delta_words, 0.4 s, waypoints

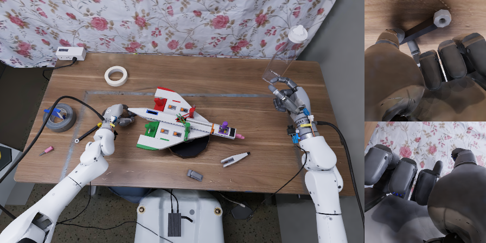R 316 615 438, -88 -12 47, -42 -28 -86, 23, tips -38 -151 232, -34 -181 233, -13 -144 135, 8 -147 132, 28 -154 129. L -233 936 476, 32 92 21, -52 -2 86, 9, tips -55 156 221, -56 173 222, -25 147 126, -5 154 128, 13 161 121. Camera 947, 1 90 43, 100 -1 0

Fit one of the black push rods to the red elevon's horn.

R right 0 open 3t500499500i500500500r500500500 L tipaway 0 close 9t501501499
